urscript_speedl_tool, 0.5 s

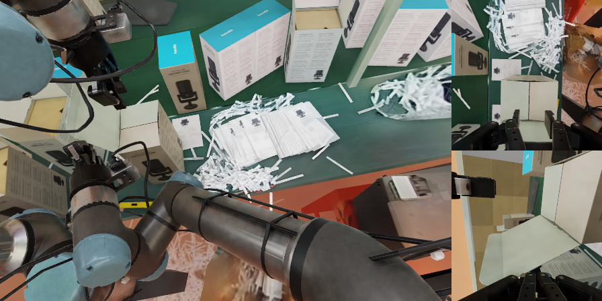R -364 464 277, -48 25 84, 12 97 -22, 1. L -269 401 355, 0 100 0, 17 0 -99, 41. Camera 749, -8 88 46, 100 9 0

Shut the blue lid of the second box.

speedl(in_tool([0.030, -0.013, -0.015, 0.00, 0.00, 0.00]), a=5) # right
rq_move(251) # right
speedl(in_tool([-0.078, 0.004, -0.027, 0.00, 0.00, 0.00]), a=5) # left
rq_move(133) # left
